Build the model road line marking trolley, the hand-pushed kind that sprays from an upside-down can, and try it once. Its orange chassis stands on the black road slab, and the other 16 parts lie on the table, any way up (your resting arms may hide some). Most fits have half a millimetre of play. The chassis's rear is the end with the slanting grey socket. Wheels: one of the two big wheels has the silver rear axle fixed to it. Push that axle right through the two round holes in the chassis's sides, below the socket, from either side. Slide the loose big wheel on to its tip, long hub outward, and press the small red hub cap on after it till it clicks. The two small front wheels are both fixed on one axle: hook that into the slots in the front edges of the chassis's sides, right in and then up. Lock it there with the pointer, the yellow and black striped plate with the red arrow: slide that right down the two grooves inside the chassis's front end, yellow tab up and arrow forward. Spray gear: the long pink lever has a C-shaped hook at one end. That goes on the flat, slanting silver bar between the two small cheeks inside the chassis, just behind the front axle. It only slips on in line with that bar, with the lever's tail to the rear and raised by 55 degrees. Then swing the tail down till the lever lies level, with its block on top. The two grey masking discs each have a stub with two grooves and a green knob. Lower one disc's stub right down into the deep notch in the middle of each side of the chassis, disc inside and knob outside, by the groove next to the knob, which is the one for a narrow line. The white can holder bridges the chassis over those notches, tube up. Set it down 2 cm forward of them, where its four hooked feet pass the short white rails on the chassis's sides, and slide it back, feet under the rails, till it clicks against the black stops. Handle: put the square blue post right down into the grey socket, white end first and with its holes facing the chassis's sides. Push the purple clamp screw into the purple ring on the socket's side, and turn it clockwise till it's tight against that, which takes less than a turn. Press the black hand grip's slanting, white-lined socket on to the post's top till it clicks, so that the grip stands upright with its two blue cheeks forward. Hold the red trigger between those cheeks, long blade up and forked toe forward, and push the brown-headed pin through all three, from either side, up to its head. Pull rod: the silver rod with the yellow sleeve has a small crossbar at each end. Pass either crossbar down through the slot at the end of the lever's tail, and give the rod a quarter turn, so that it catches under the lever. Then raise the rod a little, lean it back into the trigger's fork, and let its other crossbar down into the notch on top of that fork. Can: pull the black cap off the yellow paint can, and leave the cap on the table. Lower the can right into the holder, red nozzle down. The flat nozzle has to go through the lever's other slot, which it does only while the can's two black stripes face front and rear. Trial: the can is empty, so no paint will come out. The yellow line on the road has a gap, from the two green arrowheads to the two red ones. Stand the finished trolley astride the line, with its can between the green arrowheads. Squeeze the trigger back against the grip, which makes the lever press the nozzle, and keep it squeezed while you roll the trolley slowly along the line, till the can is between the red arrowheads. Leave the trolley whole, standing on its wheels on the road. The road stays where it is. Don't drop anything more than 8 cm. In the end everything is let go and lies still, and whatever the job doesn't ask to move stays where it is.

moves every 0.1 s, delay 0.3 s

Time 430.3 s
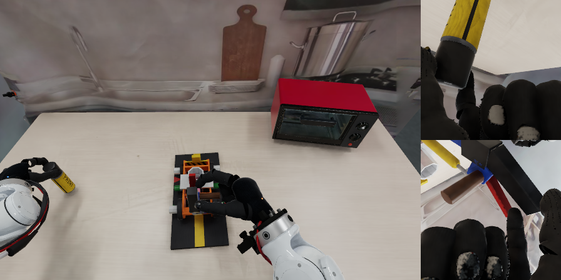C547 R492608310400498495505502400028e551616196 L373642351537571561413502550034e374561246

L500498502
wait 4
L510493501499501496490
L519486501499501493490
L528483502499502487490
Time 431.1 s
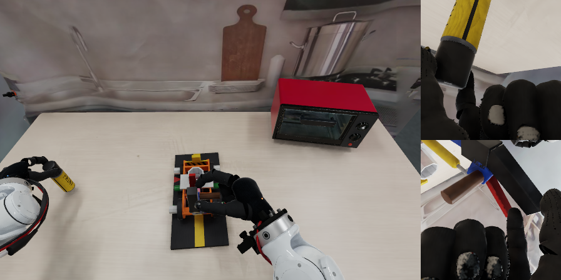C547 R492608310400498495505502400028e551616196 L373642352537570561413502550034e374560246

L534486503498503482490
L522490503500502489490
L521489503500502489490
L528489501498502484490
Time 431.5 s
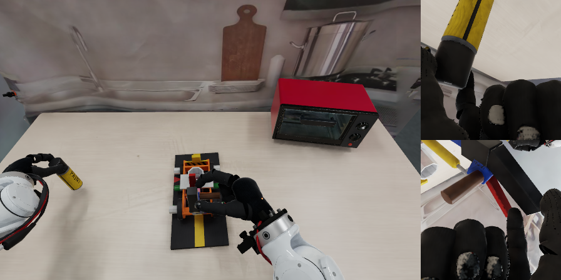C547 R492608310400498495505502400028e551616196 L383637352550565558416519552034e373558244

L521490502500502489490
L522490503500502488490
L528490502498502483490
L522490503500502489490
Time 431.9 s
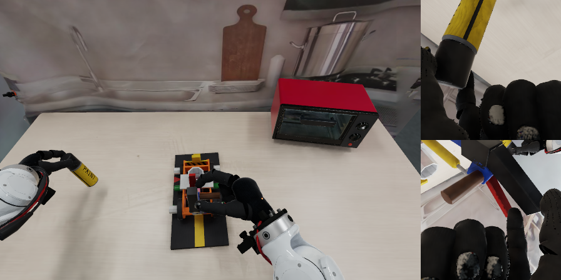C547 R492608310400498495505502400028e551616196 L391634353561557556421532553034e372556243

L521491502500502489490
L528490502498502484490
L521491502499502489490
L522490503500502489490
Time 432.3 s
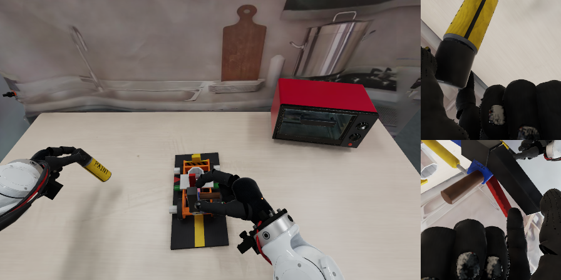C547 R492608310400498495505502400028e551616196 L401630354571546553430546554034e372556243

L531490502499502483490
L524491503500502489490
L523492502499503489490
L530490502498503484490
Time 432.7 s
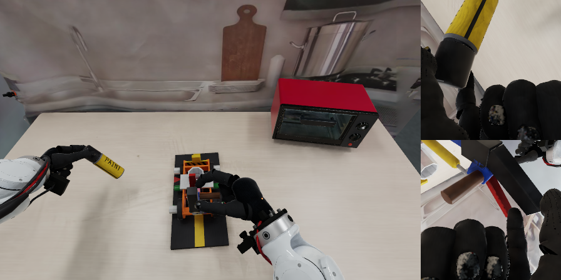C547 R492608310400498495505502400028e551616196 L410627355580532551442560554034e372556243

L522491503500502489490
L521491503500502489490
L530490502498502483490
L522493502499502489490e502508503
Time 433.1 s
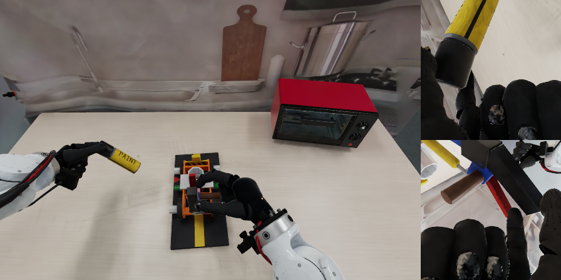C547 R492608310400498495505502400028e551616196 L420623355586517548456571555034e372556245

L521494502499502489490e502510503
L528492502498502483490
L522494501499502489490
L520494501499502489490
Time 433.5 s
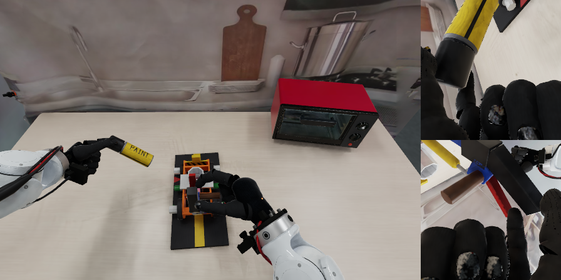C547 R492608310400498495505502400028e551616196 L430619357589500545472579555034e373558247

L528491502498502484490
L522495501499502489490
L521495501499502489490
L528492503498502483490
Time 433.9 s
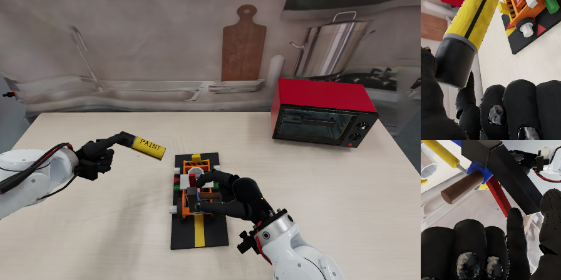C547 R492608310400498495505502400028e551616196 L439616357589485543488583554034e374561249

L523494501498502488490
L521494501498501489490
L527491502498502484490
L523494501499502489490
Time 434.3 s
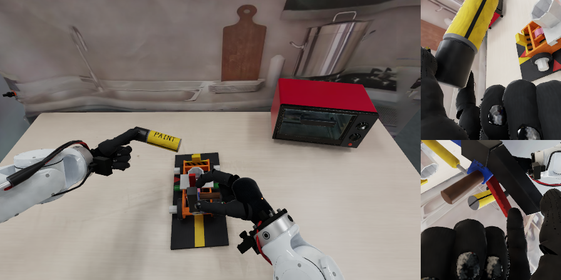C547 R492608310400498495505502400028e551616196 L450612358586468540507585552034e377564253

L520495502499501489490
L527491503498502484490
L523495500499502489490
R509499503501501501500 L521495501499502489490e509516505
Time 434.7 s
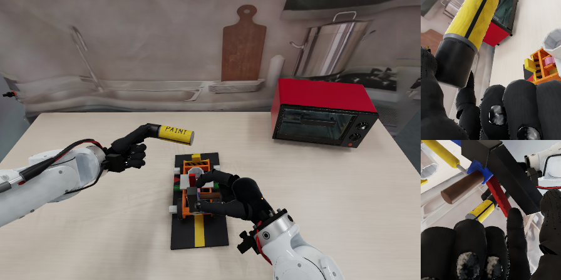C547 R492608310400498495505502400028e551616196 L458609359580455540522584550034e379567256

R518498506501502502500 L527492503498502483490e514521508
R515500506 L522494501498502488490
R511497516501503504523 L517496501499501490490
R511493526502505507523 L520493503498501487490
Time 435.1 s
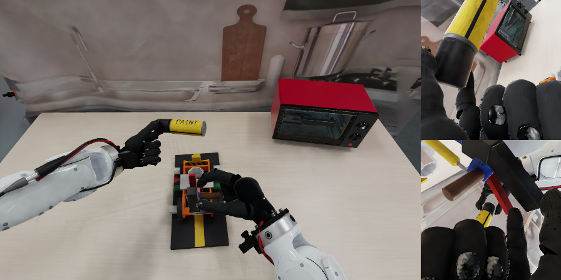C547 R495608311400496496504503400028e551616197 L470605360569438538543577547034e383573260

R512492528503506507510 L524494501498502488490
R510494523502505506500 L517496501499501491490
R508495519501504505500 L512497501499501493490
R506496516501503504500 L510498500499501494490
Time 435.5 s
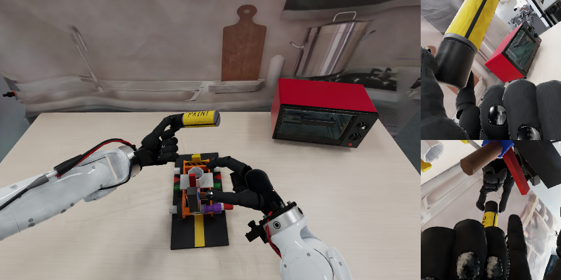C547 R499606318400490501499505400049e550617200 L477603360561430538554571545034e387578263

R505497514501503503500 L508498501499500495490
R505497511501502503500 L507500500499500496490
R504497509501502503500 L506499500500500497490
R503498508 L505500500500500497490
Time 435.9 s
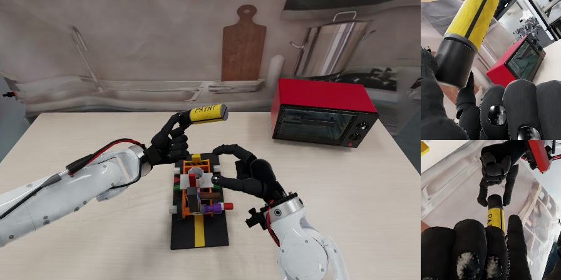C547 R501604325401484505494506400050e548619205 L482601361555425538561566543034e391581265

R503498507500502502500 L504499500500500497490
R503497507 L504500500499500497490
R503498508500502502500 L505499500499500497490
R502499505 L503500500
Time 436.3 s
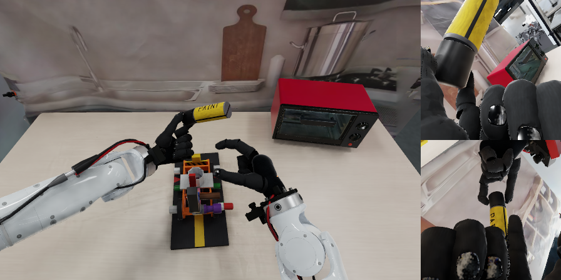C547 R503603328402481507491507401050e547620208 L484600361552423537564564543034e392582265

R502500502
hold
hold
hold
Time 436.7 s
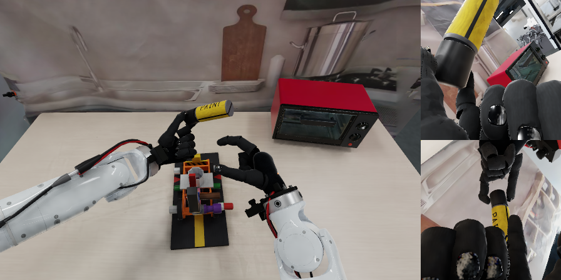C547 R503603330403479509490507401050e546620209 L486600361550422538565563543034e393583266

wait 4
R504498510501502504500
R507496520502503509500
R510496528502505512500
R512496532501506513500
R508497523501504508500
R507497520501503507500
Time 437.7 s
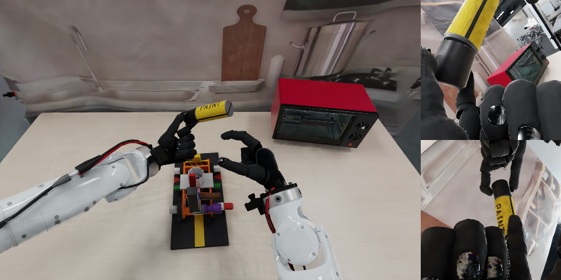C547 R506601337406468513484508402050e544621214 L486600361550422538566562543034e393583266

R507496521501503508500
R506496520501503508500
R505497516501503506500
R503499509500502503500
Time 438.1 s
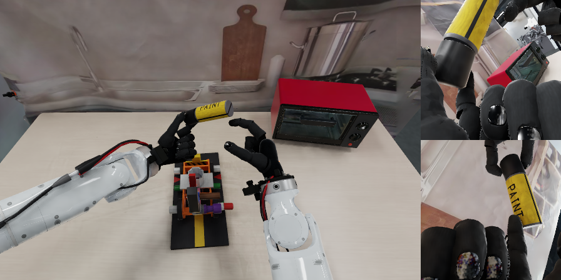C547 R510600346412456518477506403050e540621222 L486600361550422538566562543033e393583266

R499497507500501503500
R497496507501501503500e503500507
R497495507501501503500e504501507
R495497506
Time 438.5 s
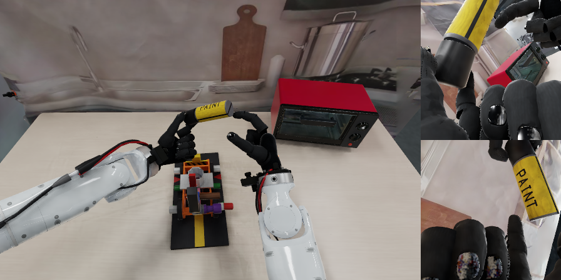C547 R511599351416450520474505404050e538621226 L486600361550422538566562543033e393583266

R495496506500501502500
R496496506
R495496505500500502500
R497498503
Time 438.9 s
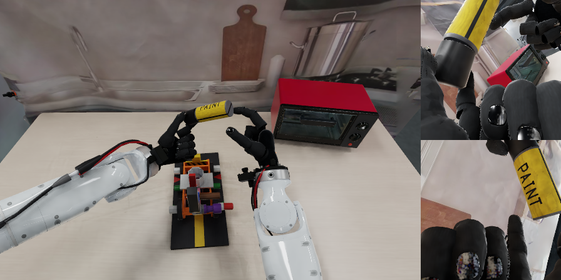C547 R511597353418447521472505404050e538621228 L486600361550422538566562543033e393583266

R497499501e505501502
R498500500e506501501
R498500500
hold
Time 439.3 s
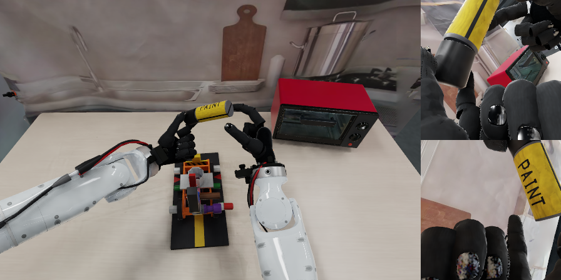C547 R510596355420445522471504404050e537621230 L486600361550422538566562543033e393583266

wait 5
R493496502
R489493503
R488491503
R493494502
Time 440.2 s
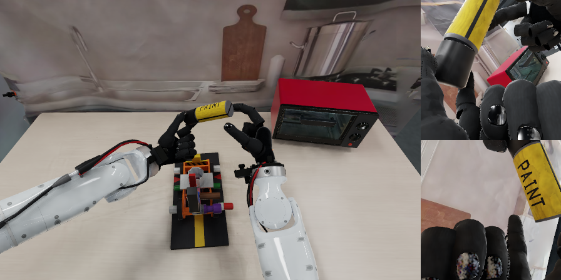C547 R509596355419445522471504404050e538621230 L486600361550422538566562543033e393583266

R495494501e504501502
R495495501e506501502
R494495501
R494495501
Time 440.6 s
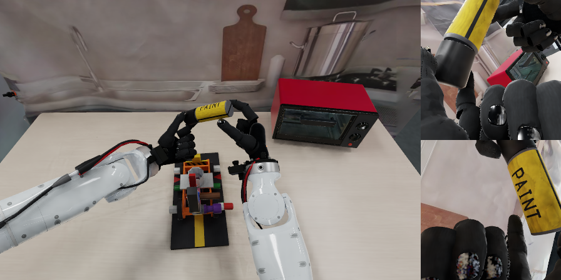C547 R506594356419445522471504404050e537621232 L486600361550422538566562543033e393583266

R495495501
R494495501
R497495501
R499497500500500500460e505501501
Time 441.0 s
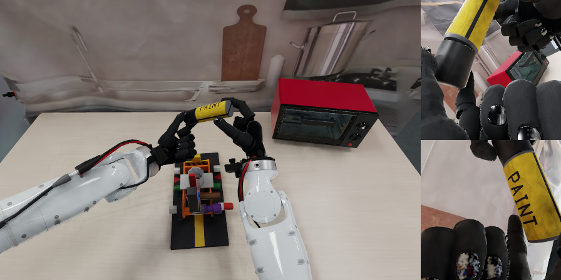C547 R503593357419445522472504404050e538621232 L486600361550422538566562543033e393583266

R500498500500500500460e505501501
R500499500501500500469
R500499500501501500469
R500499500500501500469
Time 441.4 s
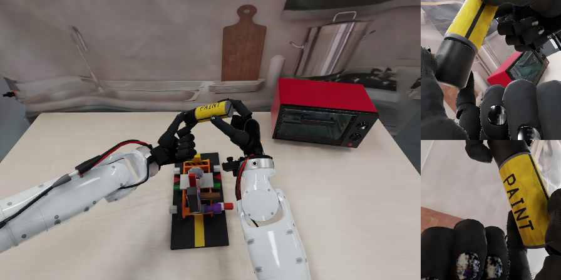C547 R502592357419445522472504404035e538621233 L486600361550422538565562543033e393583266

hold
hold
hold
hold
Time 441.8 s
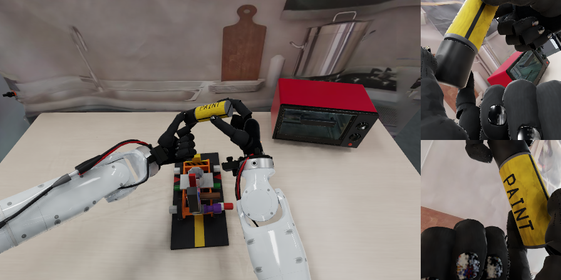C547 R502591357419445522471504404035e538621233 L486600361549422538565562543033e393583266

L498502500
L496503501
L494505502
L492506503
L488508505
R502500501 L485510506
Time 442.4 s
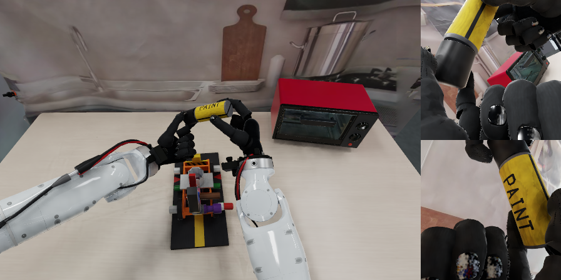C547 R502591357419445522471504404035e538621233 L485600361549421537566562542033e393583266

R503500501 L483511507
L489507504
L493505503
L492505503
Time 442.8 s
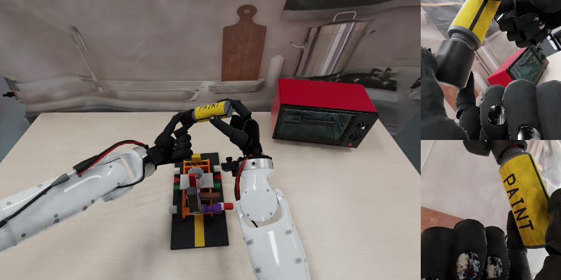C547 R502592357419445522471504404035e538621233 L481602363549422537566562543033e393583266

L491506503
L491506503
L491506503
L493505502
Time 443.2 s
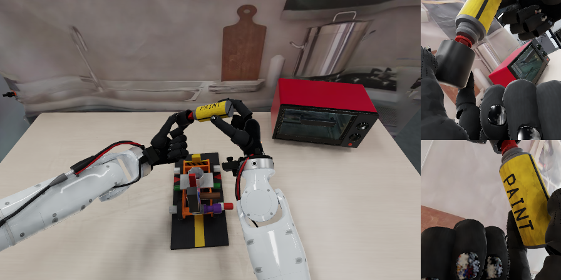C547 R502592357419445522471504404035e538621233 L480603363549422537566562542033e393583265

L496503501
L497502501
L497502501
L497502501
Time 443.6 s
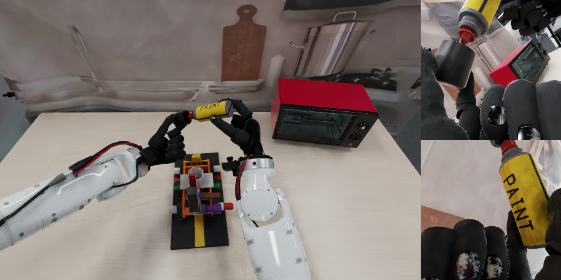C547 R502592357419445522471504404035e538621233 L478604364549422537566562543033e393583265

L497502501
L498502501
L499502501
hold
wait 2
